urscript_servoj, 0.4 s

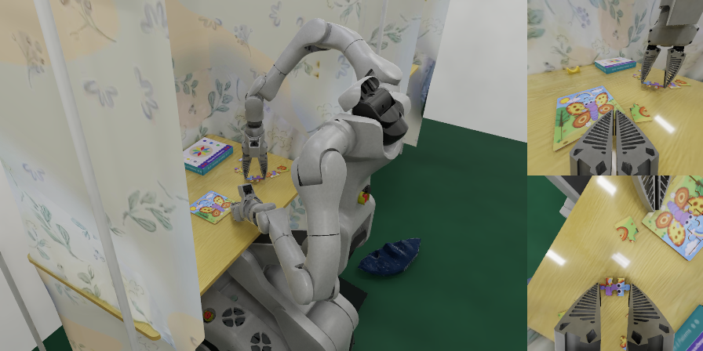R joints 35 -21 -156 -98 39 -4 38, 484 -181 30, 0 0 -100, 81 59 0, 66. L joints 112 28 22 -134 -14 36 5, 439 9 20, 75 -44 -49, -51 -86 0, 4. Camera -419 1022 1061, 48 -67 -56, -81 -58 0
servoj([0.6088, -0.3631, -2.7241, -1.7099, 0.6861, -0.0747, 0.6638]) # right
rq_move(115) # right
servoj([1.9632, 0.4859, 0.3843, -2.3452, -0.2517, 0.6361, 0.0943]) # left
rq_move(246) # left

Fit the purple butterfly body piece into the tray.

servoj([0.6131, -0.3641, -2.7181, -1.7118, 0.6925, -0.0748, 0.6681]) # right
rq_move(121) # right
